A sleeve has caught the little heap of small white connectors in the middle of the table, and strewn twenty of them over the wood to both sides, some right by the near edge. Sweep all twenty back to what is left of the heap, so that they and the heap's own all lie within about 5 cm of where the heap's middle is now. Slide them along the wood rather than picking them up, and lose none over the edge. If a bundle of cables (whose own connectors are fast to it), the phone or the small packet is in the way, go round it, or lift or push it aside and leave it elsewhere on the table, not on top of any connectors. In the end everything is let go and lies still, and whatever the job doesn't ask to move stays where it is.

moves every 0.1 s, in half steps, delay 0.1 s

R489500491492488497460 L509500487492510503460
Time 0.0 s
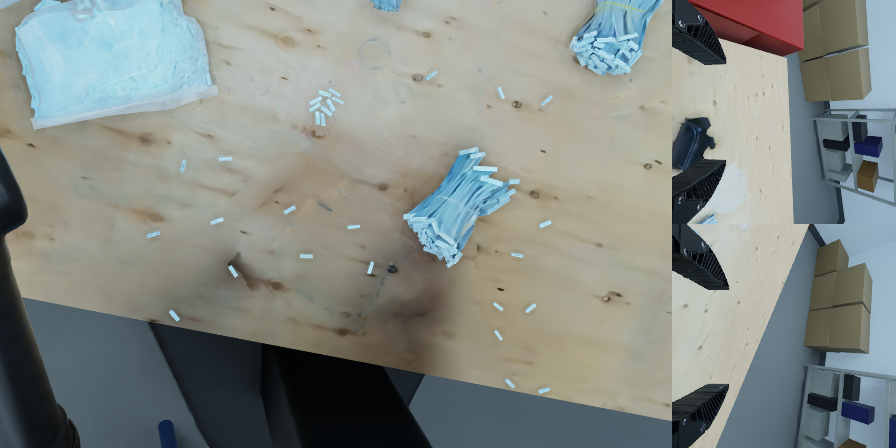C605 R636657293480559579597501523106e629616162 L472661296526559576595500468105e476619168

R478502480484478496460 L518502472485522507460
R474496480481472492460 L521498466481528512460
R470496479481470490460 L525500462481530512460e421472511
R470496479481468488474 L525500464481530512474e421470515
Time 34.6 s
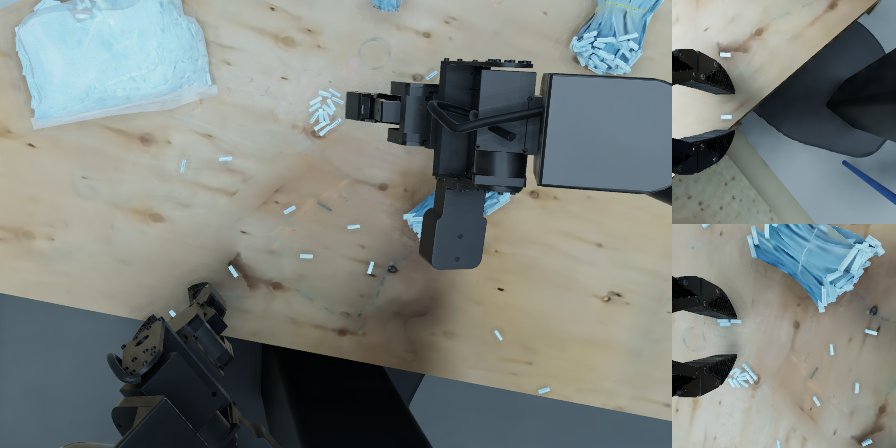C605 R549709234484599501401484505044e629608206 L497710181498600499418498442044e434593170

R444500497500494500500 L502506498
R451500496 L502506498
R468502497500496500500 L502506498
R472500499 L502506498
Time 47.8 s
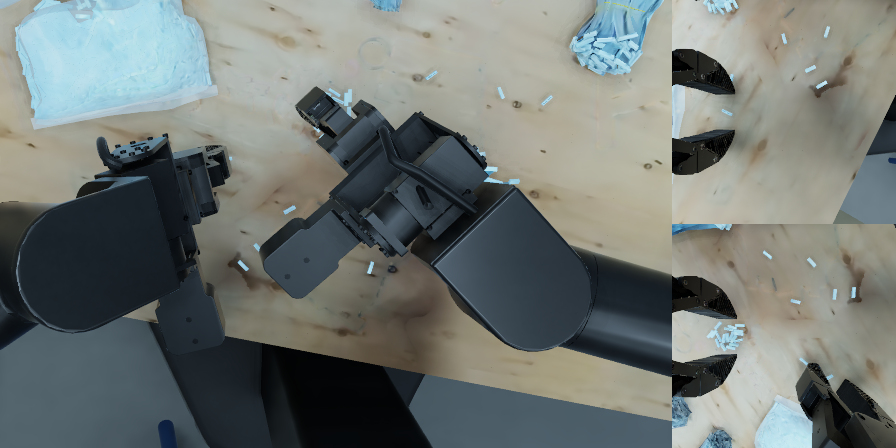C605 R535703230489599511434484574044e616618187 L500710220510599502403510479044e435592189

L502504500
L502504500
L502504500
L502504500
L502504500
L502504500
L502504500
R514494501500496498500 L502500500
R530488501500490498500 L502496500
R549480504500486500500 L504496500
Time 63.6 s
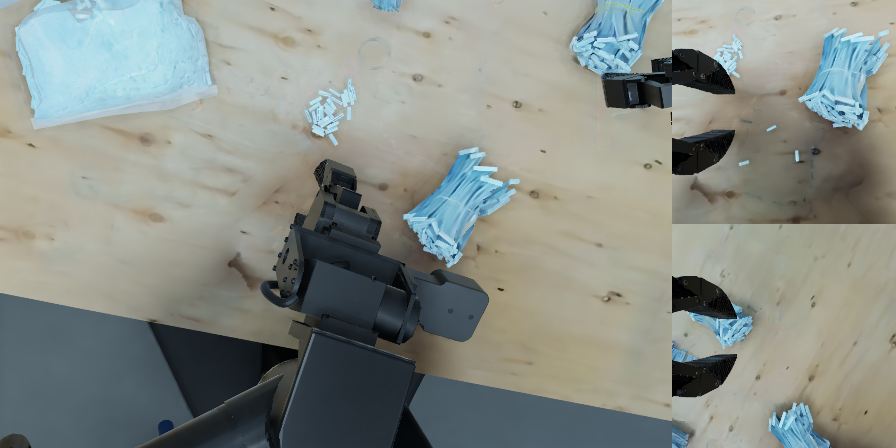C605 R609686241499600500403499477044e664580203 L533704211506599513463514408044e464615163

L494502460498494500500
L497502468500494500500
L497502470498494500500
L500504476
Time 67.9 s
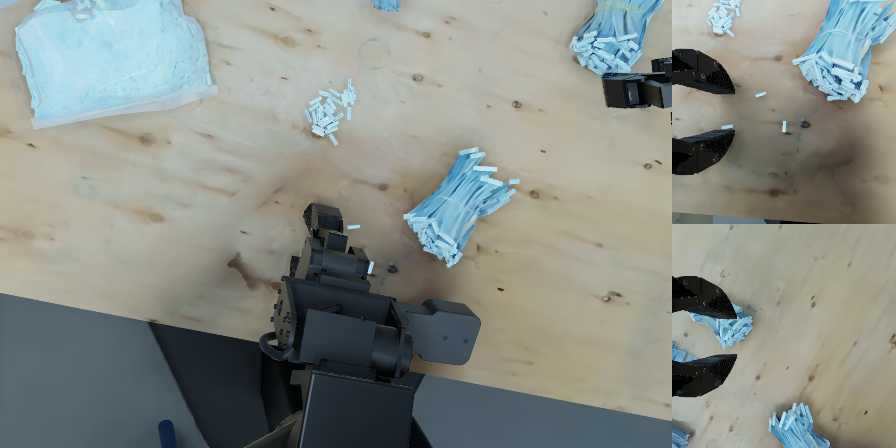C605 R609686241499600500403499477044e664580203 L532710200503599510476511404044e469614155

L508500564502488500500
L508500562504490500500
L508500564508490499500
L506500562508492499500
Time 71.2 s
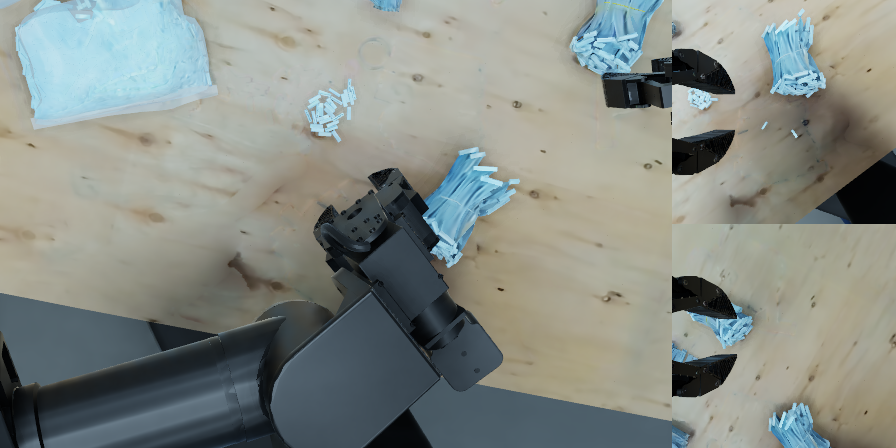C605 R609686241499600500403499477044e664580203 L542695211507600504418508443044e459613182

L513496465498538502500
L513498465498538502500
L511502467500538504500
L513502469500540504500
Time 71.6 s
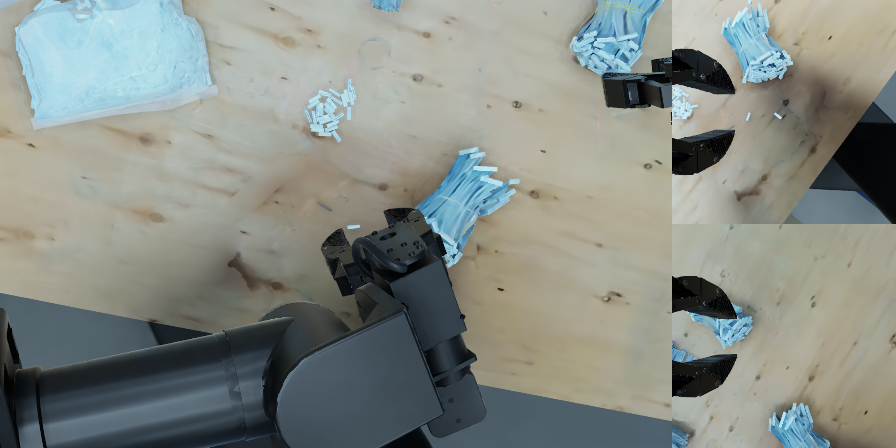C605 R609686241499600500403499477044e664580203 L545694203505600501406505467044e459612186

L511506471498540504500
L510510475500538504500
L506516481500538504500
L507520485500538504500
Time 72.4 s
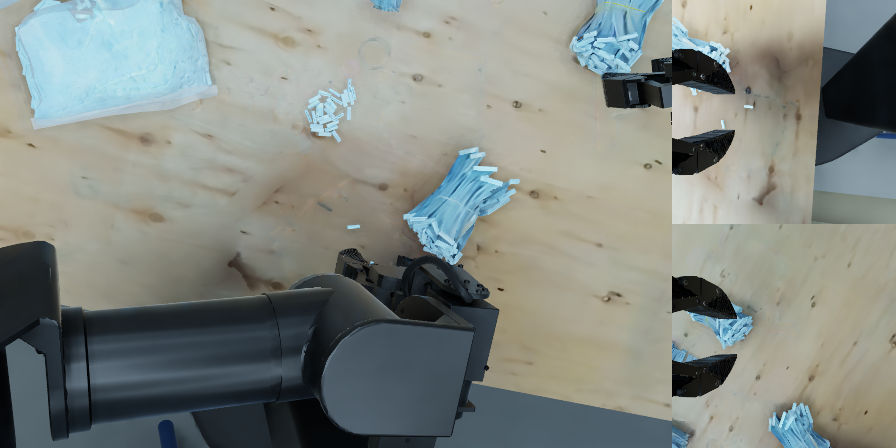C605 R609686241499600500403499477044e664580203 L548699194500600499402500519044e465613196

L504514496502540504500
L506512495502538502500
L504512498502538502500
L502512498502538504500
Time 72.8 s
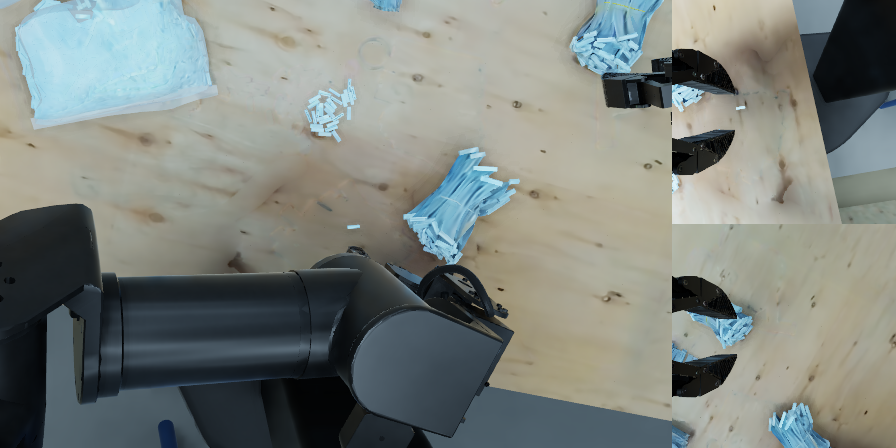C605 R609686241499600500403499477044e664580203 L549702192498600501411497546044e470612202

L502510500502538504500
L502510500502538504500
L500510502504538504500e528498518
L502508502504540502500e527498514
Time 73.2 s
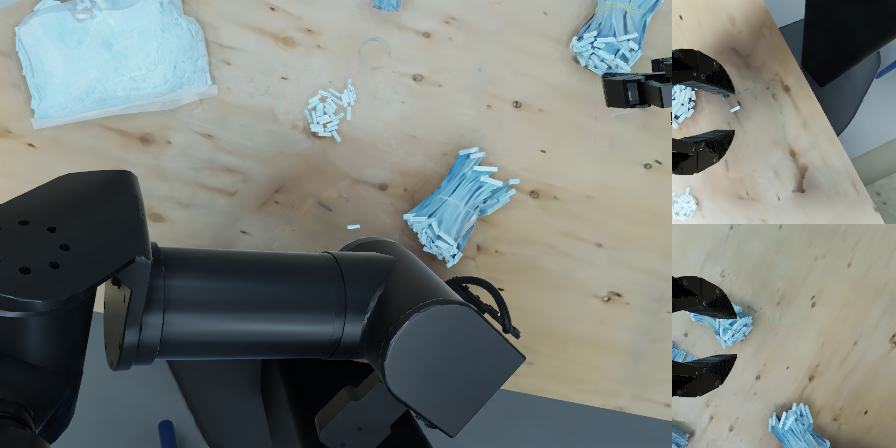C605 R609686241499600500403499477044e664580203 L549704191495600504430494571044e477611208

L502508500502538502500
L502508502502538502500
L500508502504538502500
L500506502504536504500
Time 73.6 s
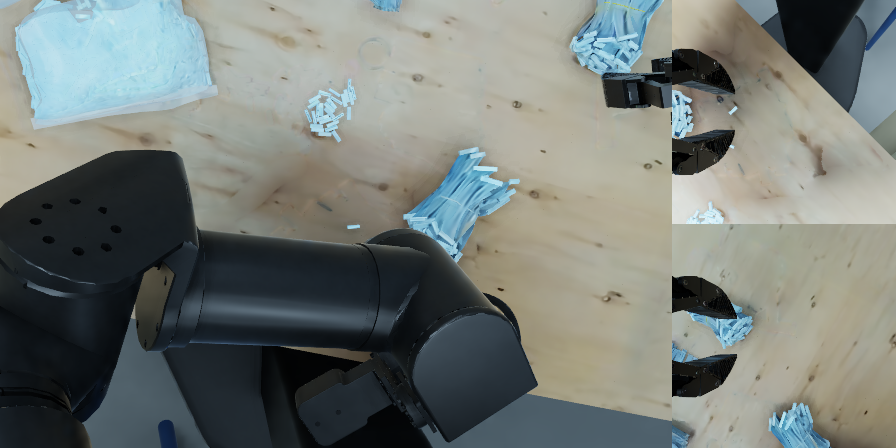C605 R609686241499600500403499477044e664580203 L549705190496600506449492586044e482611211

L500508500502522502500
L500512502502506500500
L496514502
L500514500
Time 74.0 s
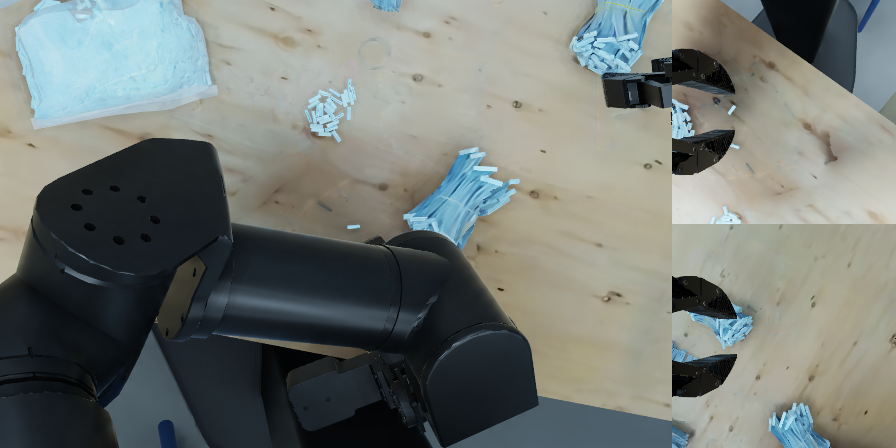C605 R609686241499600500403499477044e664580203 L549707190496599510464490593044e486610213

L502512498e501510484
L502510498e500510482
L500508496
L498506500
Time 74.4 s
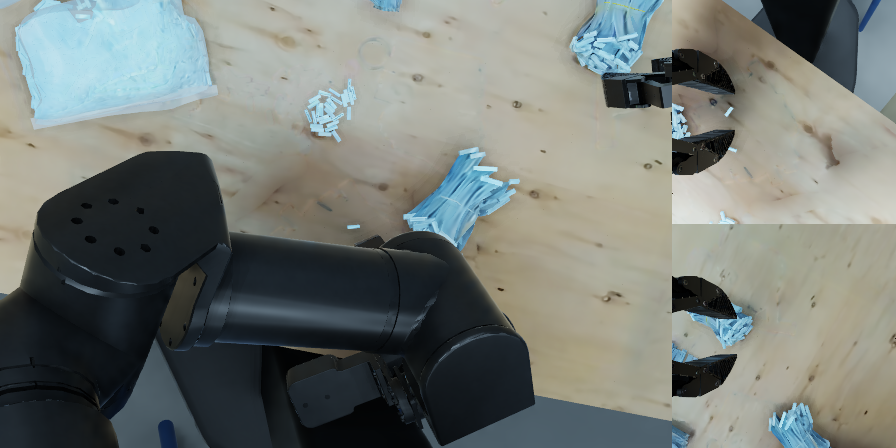C605 R609686241499600500403499477044e664580203 L550709190496599510464489593044e486611211

L498504500
L498504500
L500506500
L500506500
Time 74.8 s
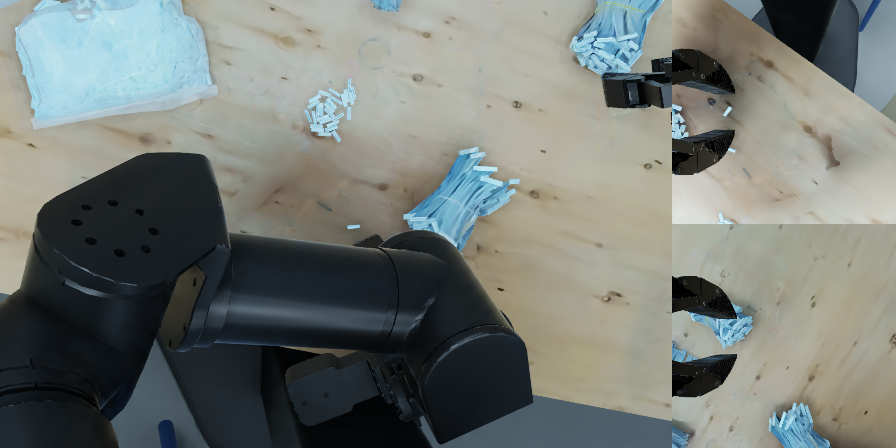C605 R609686241499600500403499477044e664580203 L549710190496599510464490593044e486611210

L498506500e499506488
L496504500e497506488
L496504500
L496504500
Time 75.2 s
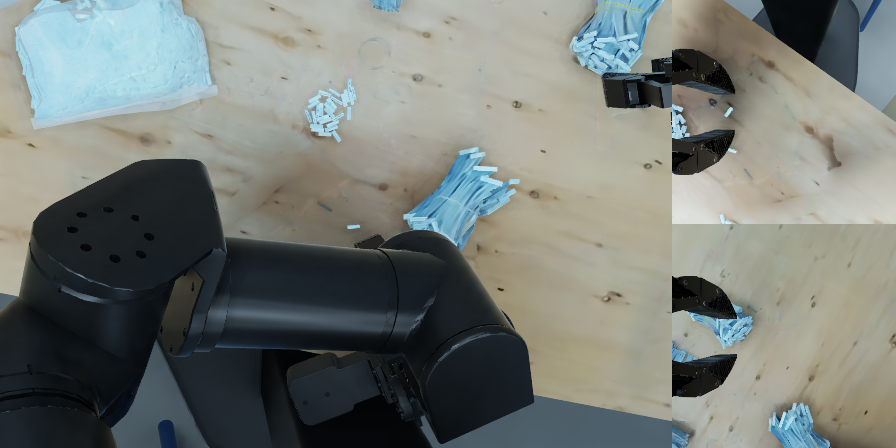C605 R609686241499600500403499477043e664580203 L550710190497599510464490593044e486612209

L496504500
L496504500
L496504500
L496504500
L496504500
L496504500
L496504500
L496504500
L496504500
L496500500
L496496500
L496498502
L496500504
L493500515
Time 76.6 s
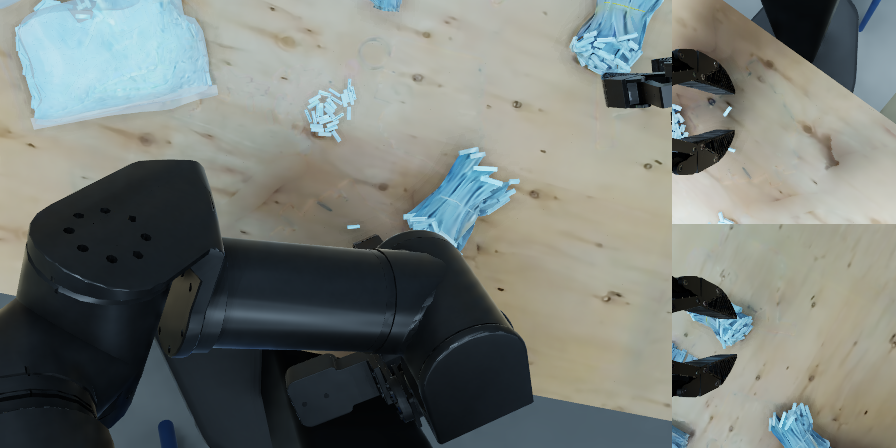C605 R609686241499600500403499477043e664580203 L549710190496599510464490593044e485612210

L492500521498502500500
L487498537
L482498548e483490514
L479500556502502500500e483488516
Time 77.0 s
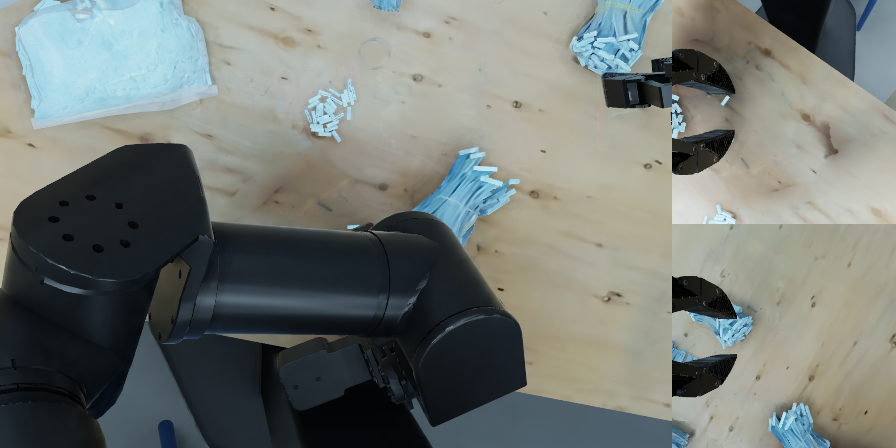C605 R609686241499600500403499477043e664580203 L547710195496600509465491593044e484610212

L481500554500504500500
L479498558500506500500
L480498562502506500500
L479498560504506502500
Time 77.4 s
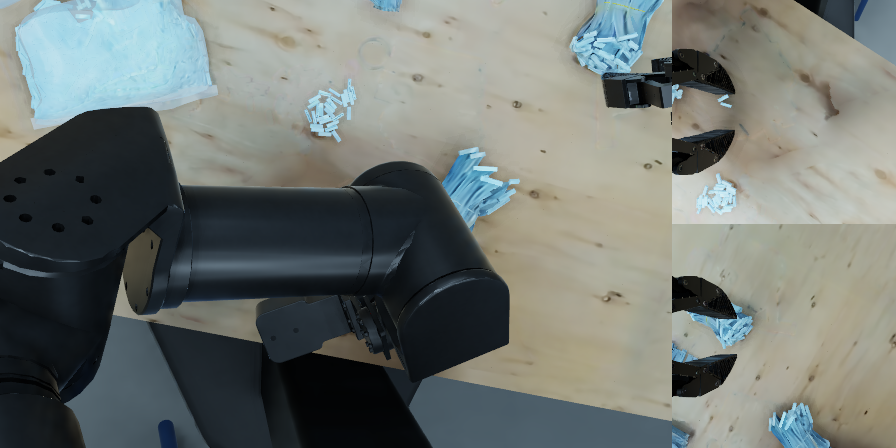C605 R609686241499600500403499477043e664580203 L543710205497600509468491594044e481607216

L481498556506508503500
L481498558508510503500
L481498560508512503500
L483498560504516502500
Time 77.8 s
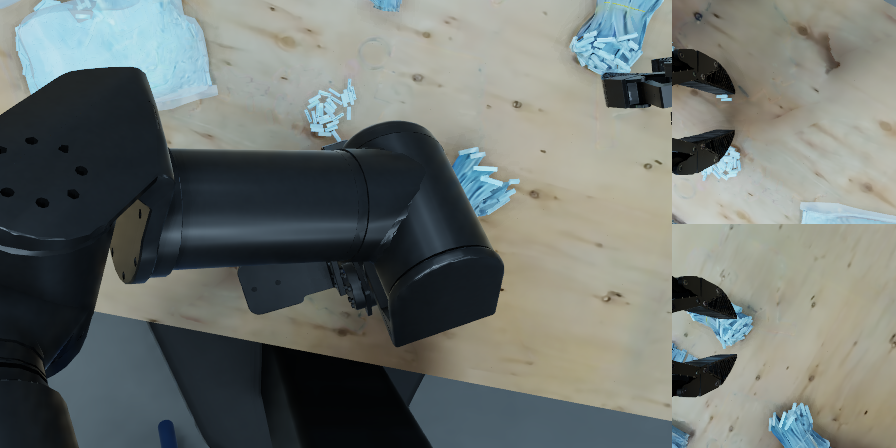C605 R609686241499600500403499477043e664580203 L540709216496599513474486595044e480603221

L487500557502518502500
L489498555502514502500
L492498547502512502500
L493498537502508502500
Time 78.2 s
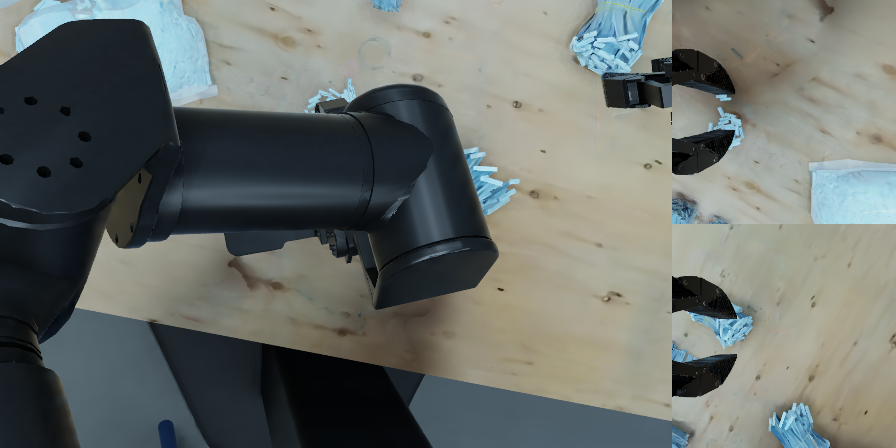C605 R609686241499600500403499477043e664580203 L538710227498599515484485598044e480599227

L496500526
L497494512e496500498
L500486502
L503472488
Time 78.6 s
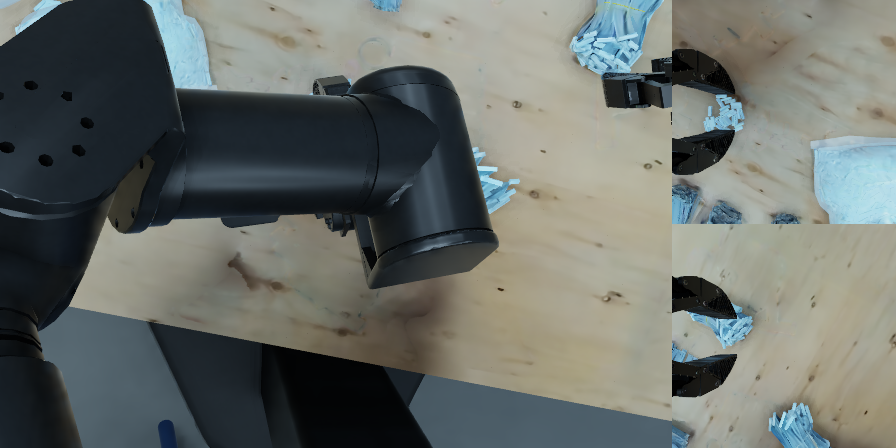C605 R609686241499600500403499477043e664580203 L537709231497599516487484598044e481597229

L502460482
L503472490
L502492498
hold
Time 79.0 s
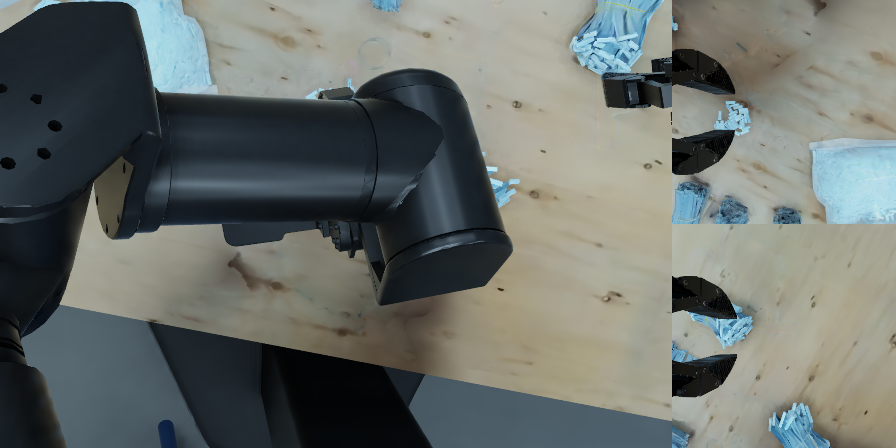C605 R609686241499600500403499477043e664580203 L537703229497599516487484598044e478597228

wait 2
L486492503498490500500
L473484509496480498500
L455474518496476498500
L448468521498476498500
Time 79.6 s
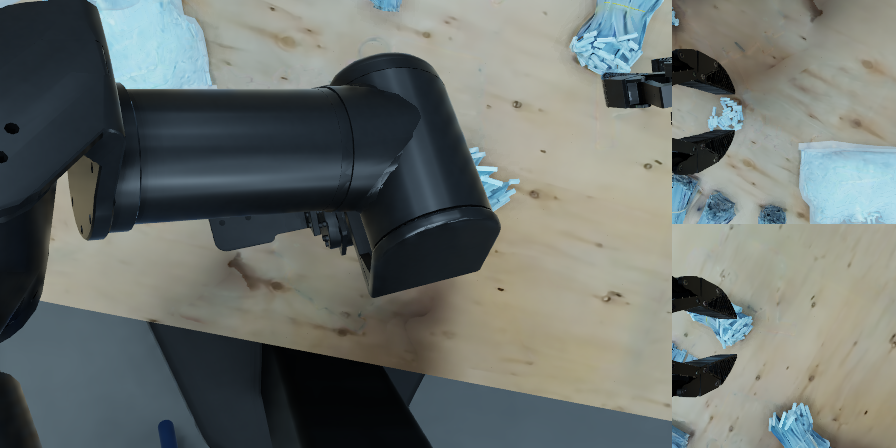C605 R609686241499600500403499477043e664580203 L533701229496599513478486597044e474596227

L444466523498476498500
L444466525498476498500
L442470527498476498500
L440474528498476498500
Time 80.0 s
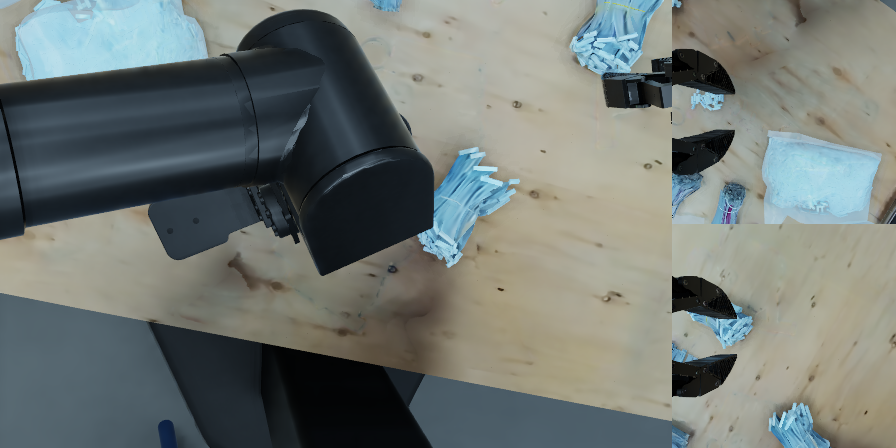C605 R609686241499600500403499477043e664580203 L523696233495599510464489592044e463592226

L438478526498474498500
L438478526500474498500
L442482523500476498500
L448484523498476496500
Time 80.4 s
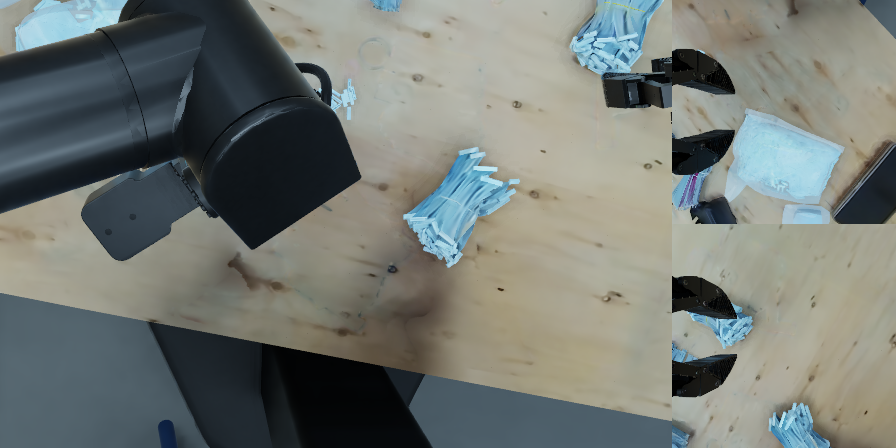C605 R609686241499600500403499477043e664580203 L508691238494600508446490583044e450586222

L458486520498476496500
L462486520498476498500
L467488515498476498500
L469492517500474498500
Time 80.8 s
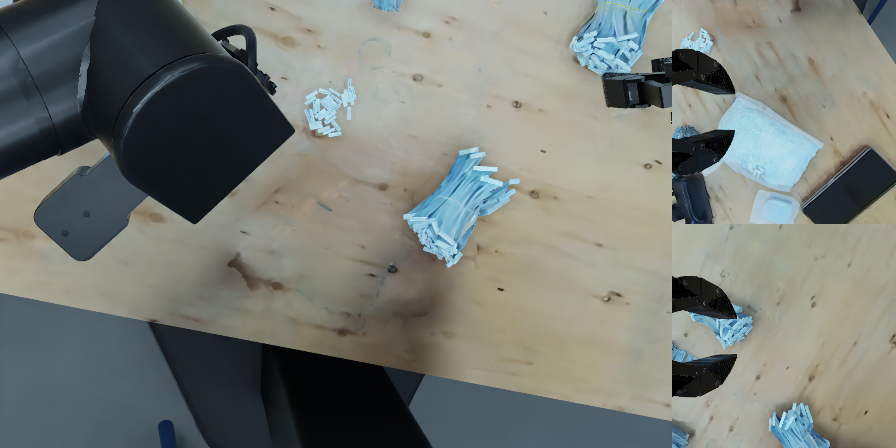C605 R609686241499600500403499477043e664580203 L499688241495600504432494573044e443582219

L473494513500474498500
L477496508498476498500
L481496510498476498500
L483496510498476498500
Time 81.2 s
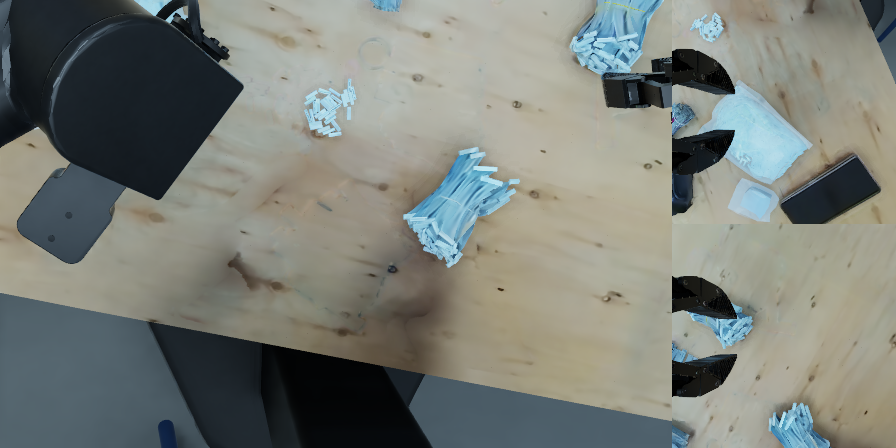C605 R609686241499600500403499477043e664580203 L495687243496600502420496560044e439579215

L483498508500474498500
L483498508500474498500
L484498505498476498500
L485498507500476498500
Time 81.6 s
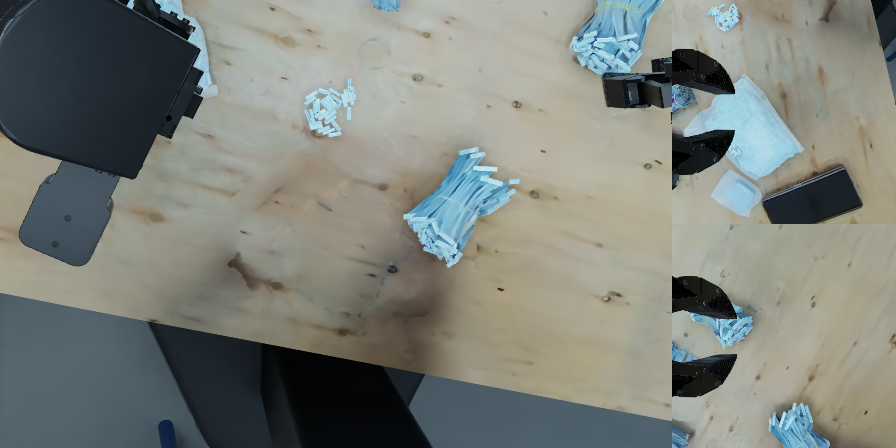C605 R609686241499600500403499477043e664580203 L492686244498600500411498545044e436578213

L485498507500476496500
L484498503498476496500
L490498503500484498500
L494500503
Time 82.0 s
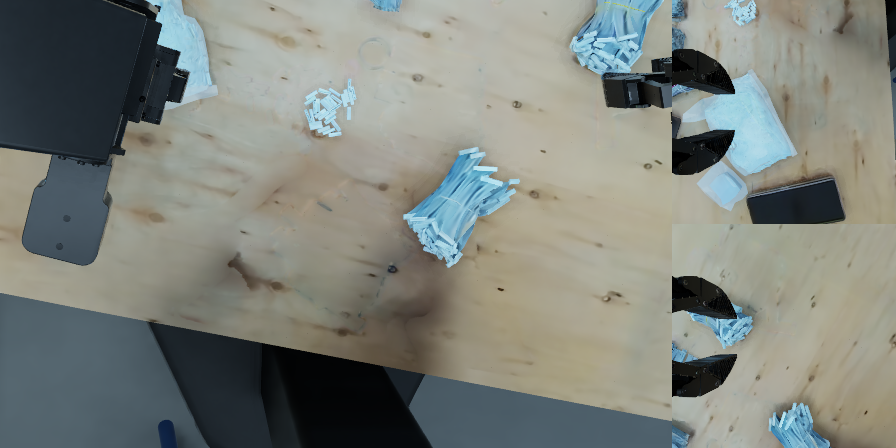C605 R609686241499600500403499477043e664580203 L489685245501600499405501531044e434577210

hold
hold
hold
hold
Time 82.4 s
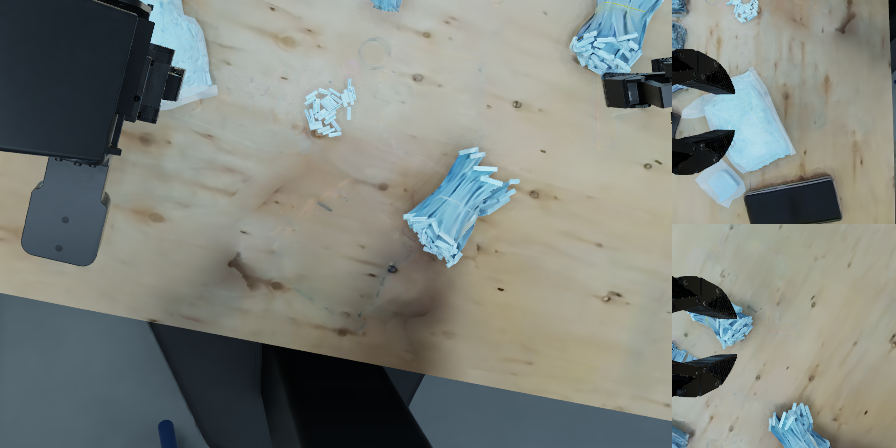C605 R609686241499600500403499477043e664580203 L488685245500600500404501529044e433577209

hold
hold
hold
hold
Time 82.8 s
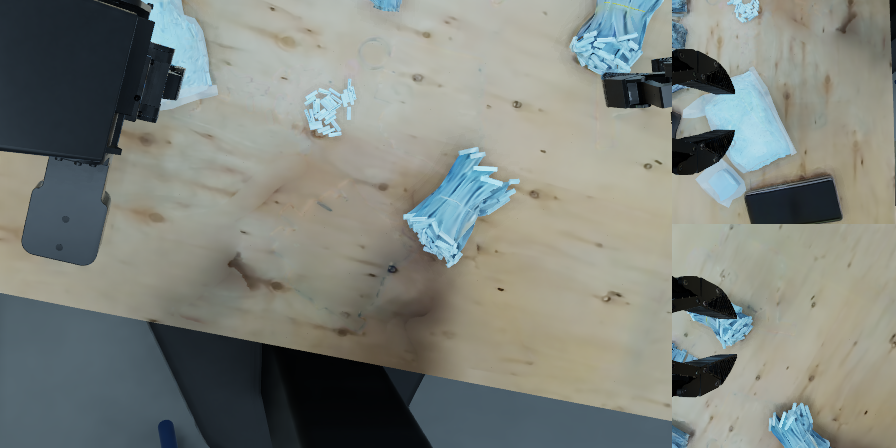C605 R609686241499600500403499477043e664580203 L488685245500600500404500529044e433577209

hold
hold
hold
hold
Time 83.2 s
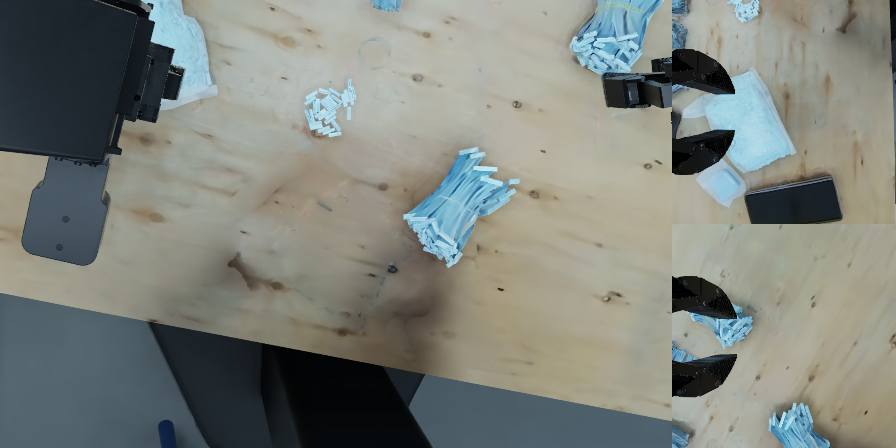C605 R609686241499600500403499477043e664580203 L488685245500600500404500529044e433577209

hold
hold
hold
hold
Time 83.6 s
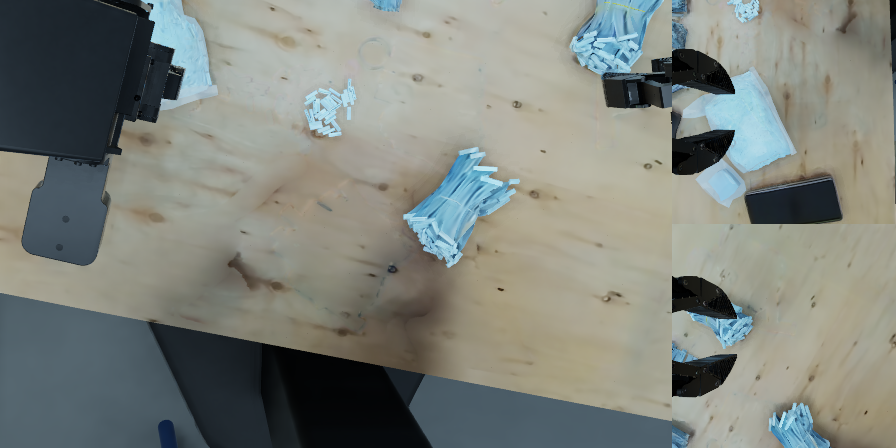C605 R609686241499600500403499477043e664580203 L488685245500600500404500529044e433577209

done
